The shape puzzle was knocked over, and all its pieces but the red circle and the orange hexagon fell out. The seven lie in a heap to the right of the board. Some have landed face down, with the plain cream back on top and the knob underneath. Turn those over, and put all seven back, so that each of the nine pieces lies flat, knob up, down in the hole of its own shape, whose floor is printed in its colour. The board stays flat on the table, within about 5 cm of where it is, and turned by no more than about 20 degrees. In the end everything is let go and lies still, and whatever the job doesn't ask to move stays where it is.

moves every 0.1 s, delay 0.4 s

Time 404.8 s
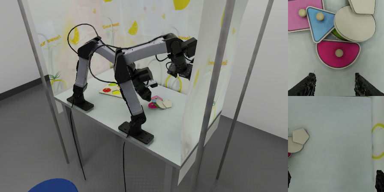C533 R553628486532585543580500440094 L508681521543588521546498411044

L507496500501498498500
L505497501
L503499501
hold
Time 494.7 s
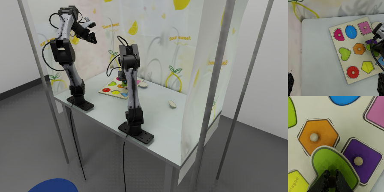C533 R466683576489589544599508509010 L416610583544576548573500432093

R478500519498517502491
R480500518498516502491
R482500517498515501491
R483501515497514501491
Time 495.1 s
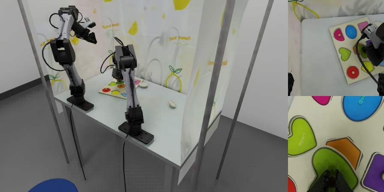C533 R456683582492589545599511495010 L416610583544576548573500432093

R484501513497514500491
R487505510497512500491
R491509508497511499491
R498509503497508498491
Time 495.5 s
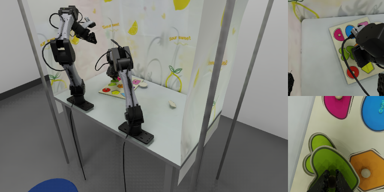C533 R447683589494589546597515483010 L416610583544576548573500432093

R502511503498506498491
R504511501498504498491
R503509503499503498491
R503511503499502498491
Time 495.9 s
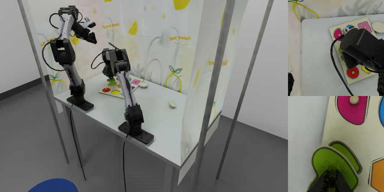C533 R440684593496589545595517474010 L416610583544576548573500432093

R503511503
R503510504
R503508504
R504511504
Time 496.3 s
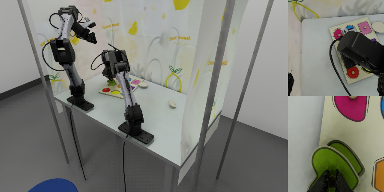C533 R440687593498590544594516471010 L416610583544576548573500432093

R505515503
R505515502
R505514501
R505511502
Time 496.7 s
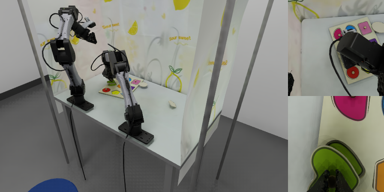C533 R440688593498590544594516471010 L416610583544576548573500432093

R504509502
R504508502
R505508502
R505508501
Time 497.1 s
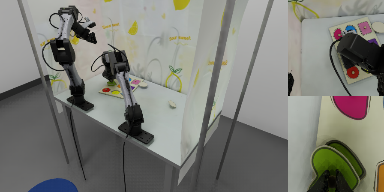C533 R440690593498590544594516471010 L416610583544576548573500432093

R504505501
R503501501
R502499502
R502499501
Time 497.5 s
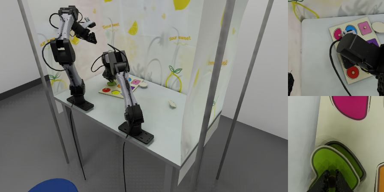C533 R440691593499590544594516471010 L416610583544576548573500432093

hold
hold
R502501501
R504503502501501500491
